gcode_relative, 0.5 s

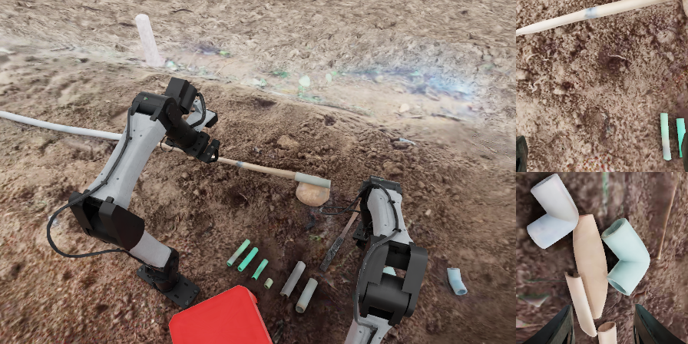R 358 -229 475, -3 -37 -93, -4 -93 37, 40. L 278 313 670, 45 1 -89, 2 -100 -1, 98. Camera -143 -142 1254, 56 35 -75, 53 -85 0

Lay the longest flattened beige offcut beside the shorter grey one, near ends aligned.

T1 G91 G1 X-1.3 Y-3.0 Z-18.3 A0.6 B0.2 C0.8 S40.9
T2 G91 G1 X0.0 Y0.0 Z0.0 A0.0 B0.0 C0.0 S98.2
